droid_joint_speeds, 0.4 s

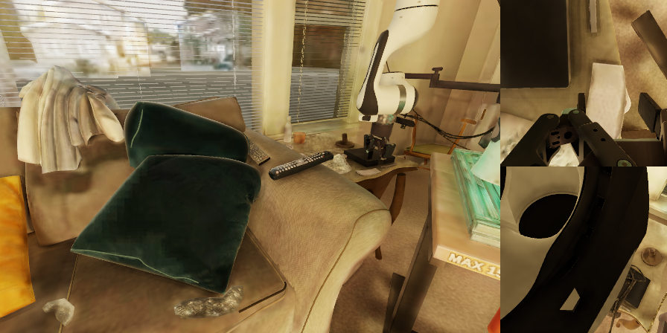R joints -30 40 -5 -141 29 183 -115, 315 -287 56, -1 -6 -100, -80 60 -2, 56. Camera 224 786 462, 51 -75 -42, -83 -56 0

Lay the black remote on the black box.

[0.63, -0.34, -0.32, -0.22, 0.00, -0.20, 0.33, 0.36]
